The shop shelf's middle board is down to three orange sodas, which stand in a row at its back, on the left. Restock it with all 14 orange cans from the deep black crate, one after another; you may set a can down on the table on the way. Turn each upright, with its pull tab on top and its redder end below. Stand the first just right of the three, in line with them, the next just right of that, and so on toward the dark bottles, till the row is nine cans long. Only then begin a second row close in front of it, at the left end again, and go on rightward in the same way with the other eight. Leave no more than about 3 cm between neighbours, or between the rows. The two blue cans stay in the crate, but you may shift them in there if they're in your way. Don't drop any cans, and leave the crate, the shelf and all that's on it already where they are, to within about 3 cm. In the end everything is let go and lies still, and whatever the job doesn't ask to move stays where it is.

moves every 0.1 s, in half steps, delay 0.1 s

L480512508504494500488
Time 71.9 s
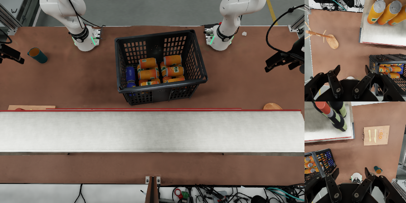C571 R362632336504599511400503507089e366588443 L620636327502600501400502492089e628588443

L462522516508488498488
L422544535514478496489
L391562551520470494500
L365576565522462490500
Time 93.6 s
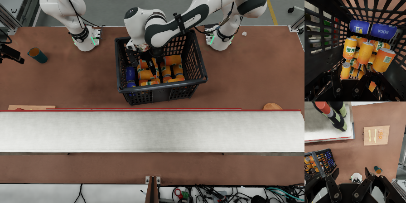C571 R362632336504599511400503507089e366588443 L498707369523596482470525592077e595611410

L452548531542530510500
L456534522534524510500
L460526520530520510500
L464516512524514510500
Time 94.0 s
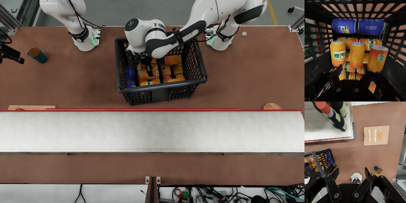C571 R362632336504599511400503507089e366588443 L496716373521598494484510598077e594617404

L468506506520508510500
L470500502516506508500
L472498500514504508500
L472498500514504508500
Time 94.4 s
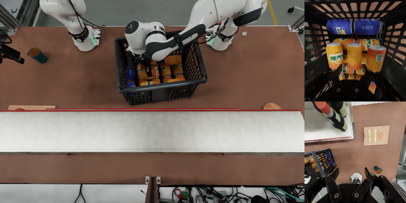C571 R362632336504599511400503507089e366588443 L495717374520598497487506599077e594618403

L472498500514504508500
L476500498512502506500
L482502496508500504500
L490502498
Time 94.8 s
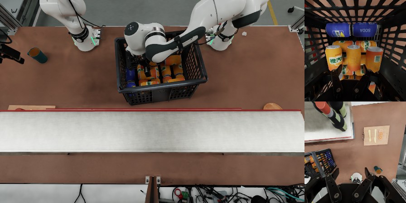C571 R362632336504599511400503507089e366588443 L492717374517598501488501599077e593620402

hold
L504496504
L506494504
L508494502
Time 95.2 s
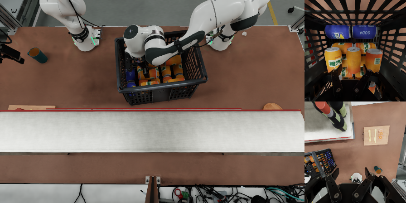C571 R362632336504599511400503507089e366588443 L491718374516599504488498599077e593622400

L506494500
L506496498
L506496498
L506496498
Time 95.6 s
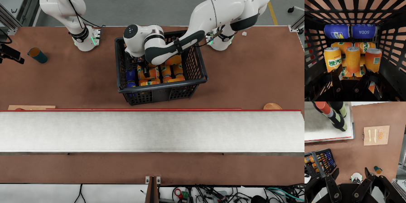C571 R362632336504599511400503507089e366588443 L491717375517599504488498599077e593622400

L504496498
L504496496
L504510498494500500500
L504526500492500500500
L504538500492500500500
L502544498490500502500
L498546496490500502500
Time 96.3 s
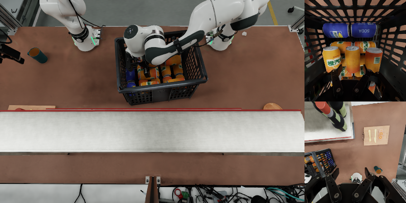C571 R362632336504599511400503507089e366588443 L492719375518598504489498599077e593622401

L496544494490500502500
L494542492490500502500
L490544490490498504500
L488546490490498504500
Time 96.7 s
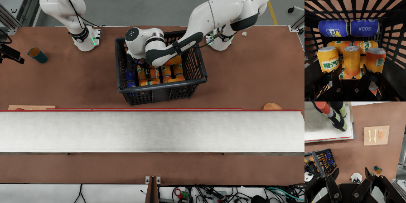C571 R362632336504599511400503507089e366588443 L493724376518598503489499599077e592622401

L488548492492498504500
L486550494494500504500
L484550494494500504500
L482544496494498504500
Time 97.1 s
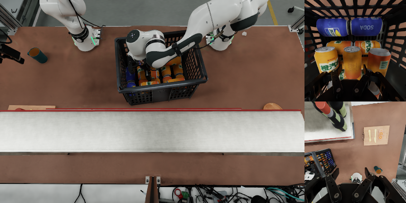C571 R362632336504599511400503507089e366588443 L494728375519598501489501599077e592623400

L482538496496498504500
L480530496496498506500
L480526496496500506500
L480524494494500506500
